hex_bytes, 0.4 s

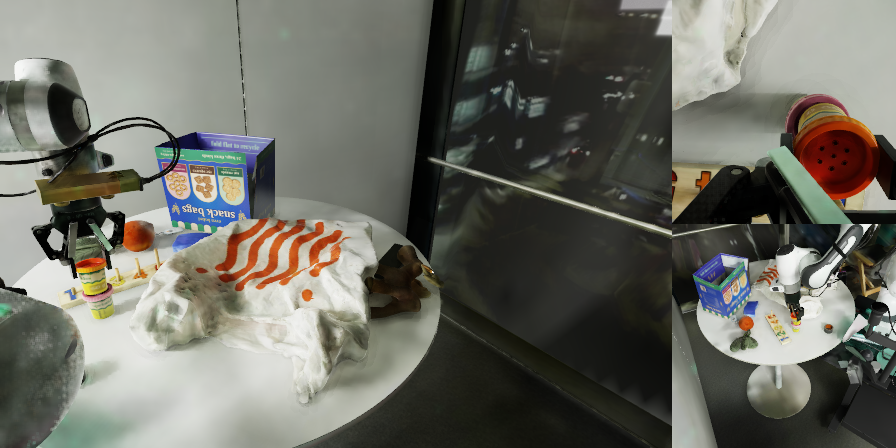R -435 399 612, 5 99 -14, -73 -6 -68, 51. Camera 499, 1 44 90, 100 -3 0

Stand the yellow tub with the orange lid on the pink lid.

7FC8038268257977FDDDD
